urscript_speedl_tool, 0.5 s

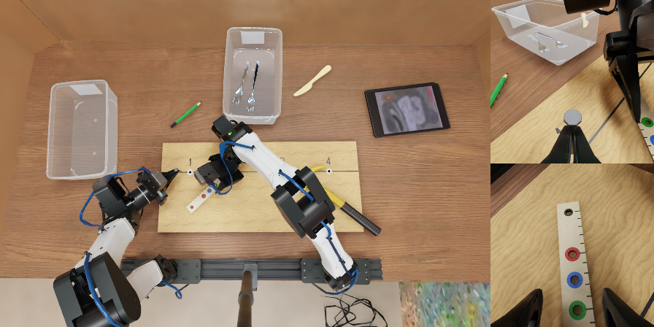R -114 863 111, -50 70 -51, -63 10 77, 45. L -222 812 141, 70 30 64, 65 8 -75, 3. Camera 919, -2 98 20, 100 2 0

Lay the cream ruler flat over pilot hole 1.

speedl(in_tool([-0.001, 0.002, 0.001, 0.00, 0.01, -0.01]), a=5) # right
rq_move(128) # right
speedl(in_tool([-0.001, 0.001, 0.000, 0.00, 0.00, 0.00]), a=5) # left
rq_move(255) # left
